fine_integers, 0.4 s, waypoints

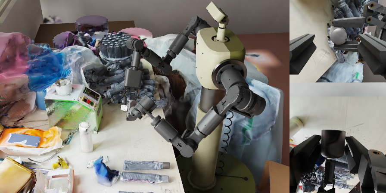R 466 -42 204, 20 41 -89, -97 -2 -23, 36. L 466 10 227, 5 -86 -51, -20 -51 84, 62. Camera 533 1500 1315, -8 -82 -56, -99 10 0
46593,-4161,20358,-19630,18283,1868,3581,46572,956,22667,20991,-1754,1764,6158

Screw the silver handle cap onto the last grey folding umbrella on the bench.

46401,-3350,20467,-19037,18815,2037,3159,46572,956,22667,20981,-1737,1743,6047
